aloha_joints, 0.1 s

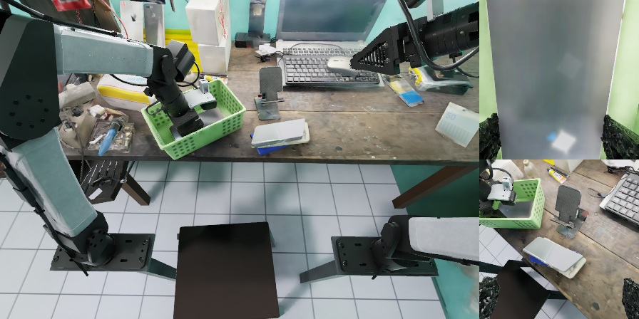R joints -5 74 82 -68 -38 -27, 294 -227 281, 45 59 -67, 61 -75 -25, 94. L joints -22 109 71 -43 6 34, 339 154 18, 10 -16 -98, -84 -54 0, 75. Camera -84 4 548, 51 1 -86, 1 -100 0
[-0.385, 1.906, 1.243, -0.753, 0.106, 0.601, 0.80, -0.084, 1.288, 1.430, -1.180, -0.670, -0.479, 1.00]

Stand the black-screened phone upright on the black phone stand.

[-0.385, 1.869, 1.317, -0.874, 0.108, 0.608, 0.69, -0.084, 1.288, 1.430, -1.180, -0.670, -0.479, 1.00]
